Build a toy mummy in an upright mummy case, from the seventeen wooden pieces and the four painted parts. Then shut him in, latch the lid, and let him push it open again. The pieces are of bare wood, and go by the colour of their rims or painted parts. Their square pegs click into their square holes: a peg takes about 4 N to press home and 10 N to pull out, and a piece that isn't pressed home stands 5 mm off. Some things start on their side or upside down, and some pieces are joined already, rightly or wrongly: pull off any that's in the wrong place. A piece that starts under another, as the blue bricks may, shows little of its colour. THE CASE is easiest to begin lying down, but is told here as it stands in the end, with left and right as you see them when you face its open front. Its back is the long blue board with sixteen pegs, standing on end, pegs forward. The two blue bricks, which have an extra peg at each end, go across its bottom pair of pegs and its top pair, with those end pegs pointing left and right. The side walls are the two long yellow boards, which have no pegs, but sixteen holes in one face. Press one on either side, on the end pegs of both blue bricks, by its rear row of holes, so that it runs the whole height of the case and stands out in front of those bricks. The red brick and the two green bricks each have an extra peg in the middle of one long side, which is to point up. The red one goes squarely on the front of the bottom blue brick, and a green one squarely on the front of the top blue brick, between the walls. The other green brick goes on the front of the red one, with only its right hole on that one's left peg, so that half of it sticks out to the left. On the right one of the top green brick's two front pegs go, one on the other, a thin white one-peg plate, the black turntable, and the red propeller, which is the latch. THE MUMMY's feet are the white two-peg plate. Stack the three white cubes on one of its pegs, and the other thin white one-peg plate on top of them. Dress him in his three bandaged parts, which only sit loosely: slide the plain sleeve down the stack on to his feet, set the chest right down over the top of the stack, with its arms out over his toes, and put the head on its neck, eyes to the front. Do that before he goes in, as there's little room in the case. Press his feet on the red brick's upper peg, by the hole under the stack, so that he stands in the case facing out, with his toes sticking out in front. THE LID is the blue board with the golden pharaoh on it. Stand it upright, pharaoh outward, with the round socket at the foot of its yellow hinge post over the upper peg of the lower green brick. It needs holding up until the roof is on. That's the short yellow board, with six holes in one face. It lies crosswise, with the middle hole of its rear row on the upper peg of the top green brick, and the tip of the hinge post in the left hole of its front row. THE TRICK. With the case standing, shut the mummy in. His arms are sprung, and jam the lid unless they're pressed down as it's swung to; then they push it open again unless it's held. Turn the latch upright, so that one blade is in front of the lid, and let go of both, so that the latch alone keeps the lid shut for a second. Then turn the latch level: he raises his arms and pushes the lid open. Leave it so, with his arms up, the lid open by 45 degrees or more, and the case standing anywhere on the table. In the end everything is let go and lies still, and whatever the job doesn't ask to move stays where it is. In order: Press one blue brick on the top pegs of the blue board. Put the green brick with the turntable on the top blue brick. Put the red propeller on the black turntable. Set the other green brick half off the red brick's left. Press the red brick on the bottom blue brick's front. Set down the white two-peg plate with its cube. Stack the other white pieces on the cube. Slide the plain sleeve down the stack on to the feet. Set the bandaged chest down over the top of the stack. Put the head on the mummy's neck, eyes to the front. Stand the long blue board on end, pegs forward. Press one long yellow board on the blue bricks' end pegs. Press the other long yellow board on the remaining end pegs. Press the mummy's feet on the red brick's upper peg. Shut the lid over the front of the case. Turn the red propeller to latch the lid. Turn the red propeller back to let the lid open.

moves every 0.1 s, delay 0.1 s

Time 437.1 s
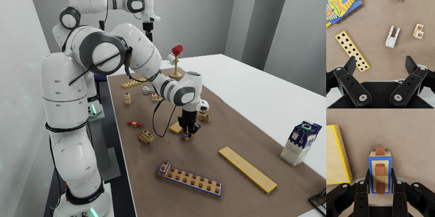C532 R532661433499600500567501426032e451532374 L476579585503600503521502402088e361527544

R501501500500500500468
R501501500500500500468
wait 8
R501486499
R502470497
R507466471500495500490
R511467445500491500490
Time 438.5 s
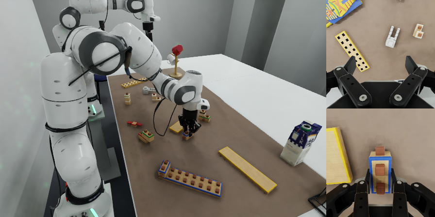C532 R533658433499600500567501426032e451532373 L476579585503600503521502402088e361527544

R514474422500487500490
R513481410500485500490
R509487408500484501490
R507488411500484501490
R506489413500484501490
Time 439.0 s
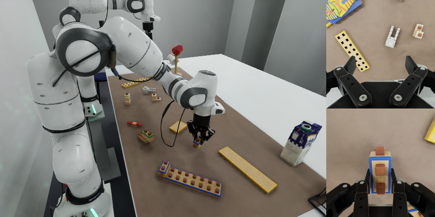C532 R544650402500600500577500437032e446529364 L476579585503600503521502402088e361527544

R506488415500484501490
R506488415500483501490
R507488416500483501490
R508489417500483501490
R509489417500483501490
